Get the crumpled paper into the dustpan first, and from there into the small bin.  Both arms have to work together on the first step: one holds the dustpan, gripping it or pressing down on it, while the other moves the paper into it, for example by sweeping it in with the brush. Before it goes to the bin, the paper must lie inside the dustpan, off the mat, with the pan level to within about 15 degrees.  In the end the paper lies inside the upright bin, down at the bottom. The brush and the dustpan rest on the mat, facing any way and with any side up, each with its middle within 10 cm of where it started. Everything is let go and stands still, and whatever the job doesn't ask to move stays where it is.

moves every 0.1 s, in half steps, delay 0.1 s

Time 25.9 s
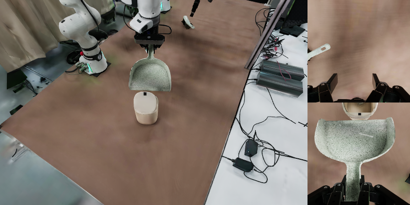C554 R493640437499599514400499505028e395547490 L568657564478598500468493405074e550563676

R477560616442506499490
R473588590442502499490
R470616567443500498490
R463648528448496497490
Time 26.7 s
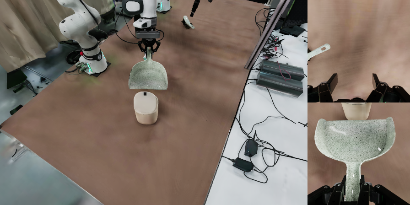C554 R489672459498594467400498502028e391548503 L568657564478598500468493405074e550563676

R486650493486494496490
R497624503496496495490
R503604510501498494490
R510578515505498493490
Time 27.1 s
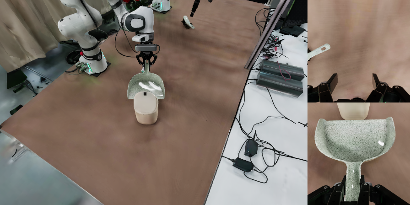C554 R484693455497590457400497500028e406548493 L568657564478598500468493405074e550563676

R516558516505498493490
R516534516505498493490
R512518514503498495490
R508506509
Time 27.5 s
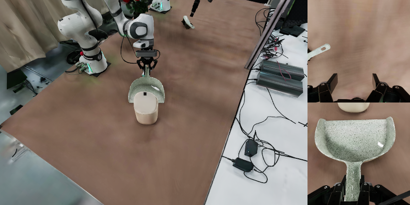C554 R485701456498591458400498500028e413550482 L568657564478598500468493405074e550563676

R504502507
R502500506
R501500507
R501500507
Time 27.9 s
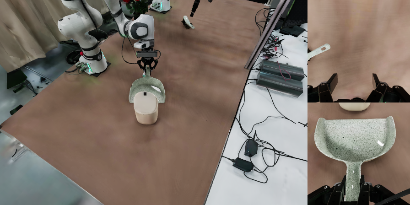C554 R486702456498591458400498500028e414551481 L568657564478598500468493405074e550563676

R499500508
R498502507
R495502504
R494502502
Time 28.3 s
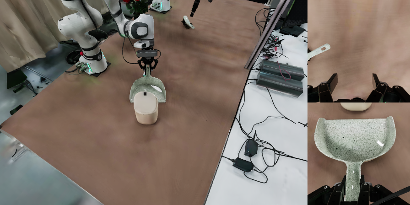C554 R487702457500591458400499499028e414551481 L568657564478598500468493405074e550563676

R496500501
hold
hold
hold
R500498500499500498540
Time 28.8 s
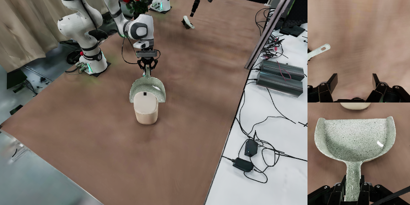C554 R486702457500591459400500499028e414551480 L568657564478598500468493405074e550563676

R500498500499500498540
R500498500499500498540
R499498498500500500533
R499498498500500500524
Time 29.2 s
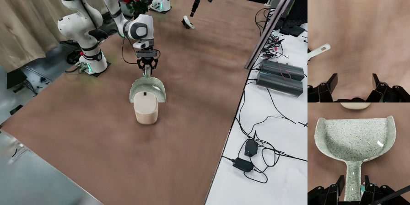C554 R486702458500591459400500499049e414551480 L568657564478598500468493405074e550563676

R499498498500500500516
R499498498500500500507
hold
hold
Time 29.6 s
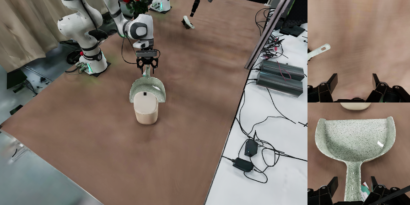C554 R486702457501591459400500499070e414550481 L568657564478598500468493405074e550563676

hold
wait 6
R499476511
R498452523
R500420531
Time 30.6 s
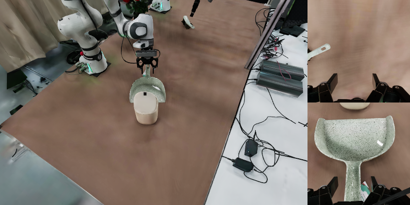C554 R486701458500592460400500501070e412550483 L568657564478598500468493405074e550563676

R499396537493496501500
R496372529489494499500
R491360520487494500500
R484364506488494502500
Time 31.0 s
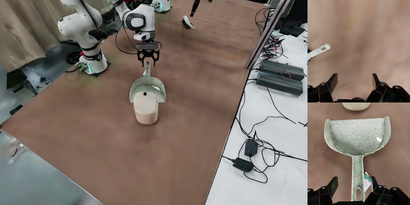C554 R488689464500593463400501501070e402548497 L568657564478598500468493405074e550563676

R482374500490496503500
R480418498494498505500
R480456501497498505500
R480488504499498508500
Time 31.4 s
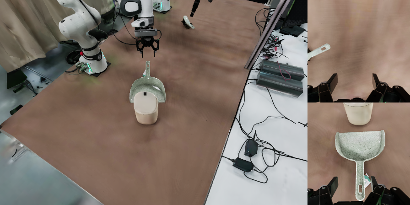C554 R488671463503591458400504500070e387549510 L568657564478598500468493405074e550563676

R481504505501498510500
R482508507502498512500
R485506507503498510500
R491504508502500509500
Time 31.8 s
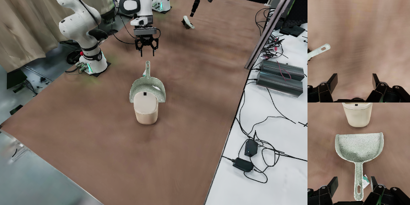C554 R487670463503591458400503500070e385549512 L568657564478598500468493405074e550563676

R496504508
R502502506
R505500503
R507500502
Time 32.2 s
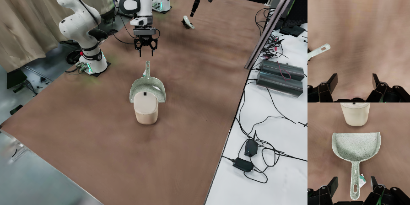C554 R485671464500591458400500499070e385549511 L568657564478598500468493405074e550563676

R506500501
R504500499
hold
hold
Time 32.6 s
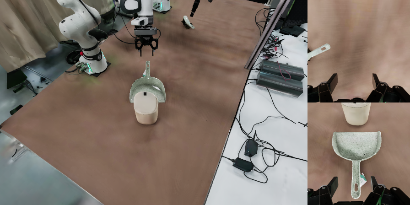C554 R486671464500591459400499499070e386549511 L568657564478598500468493405074e550563676

hold
R499498496
R499498496
R499498496
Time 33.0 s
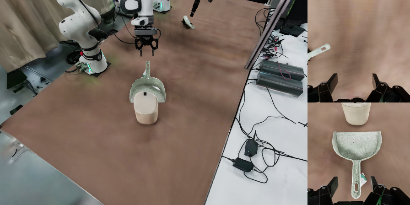C554 R486671465500591459400499499070e386549511 L568657564478598500468493405074e550563676

hold
hold
hold
hold
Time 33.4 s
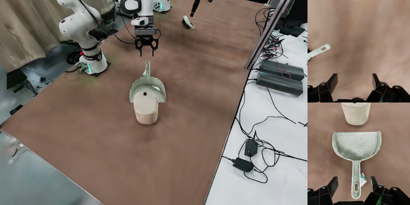C554 R486671464499591459400499500070e386549511 L568657564478598500468493405074e550563676

hold
hold
hold
hold
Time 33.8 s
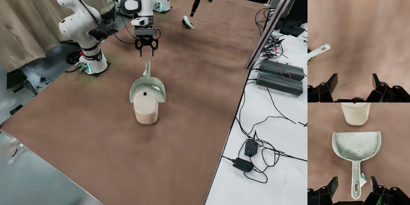C554 R486671464499591459400499500070e386549511 L568657564478598500468493405074e550563676

done
